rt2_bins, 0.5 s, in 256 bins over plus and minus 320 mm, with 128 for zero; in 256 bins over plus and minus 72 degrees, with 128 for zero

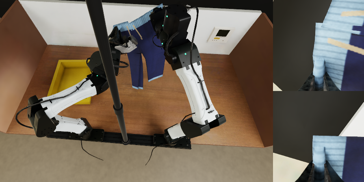R 361 -92 587, 97 25 -3, 7 -38 -92, 11. L 329 66 517, 93 -2 36, 29 -55 -78, 12. Camera -192 -47 912, 51 2 -86, 7 -100 2

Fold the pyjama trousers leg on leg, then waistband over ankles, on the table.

0 128 128 129 126 128 128 255 128 128 128 126 127 128 167
